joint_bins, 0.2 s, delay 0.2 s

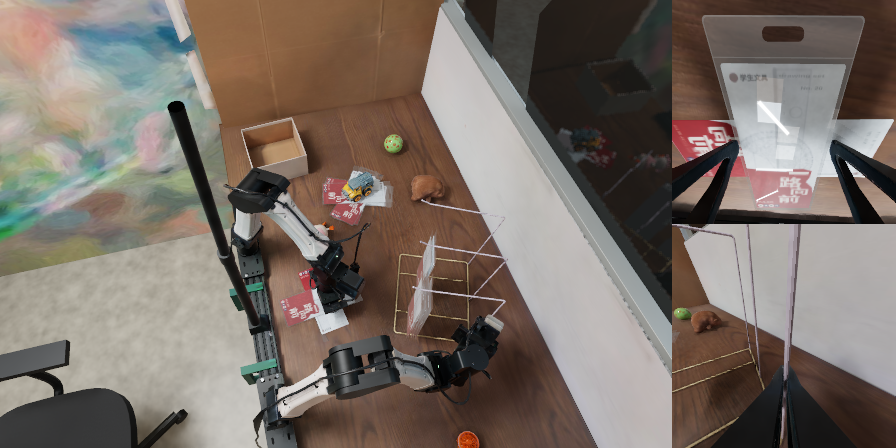R joints -4 126 72 42 -41 -7, 568 -175 149, 78 61 -16, 62 -79 -1, 3. L joints -47 104 56 -43 1 -53, 201 39 15, -1 0 -100, 12 -99 -1, 91. Camera 101 -458 1240, 13 51 -85, 97 -24 0

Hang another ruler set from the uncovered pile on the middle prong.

128 128 128 128 128 128 0 129 127 133 122 127 130 204
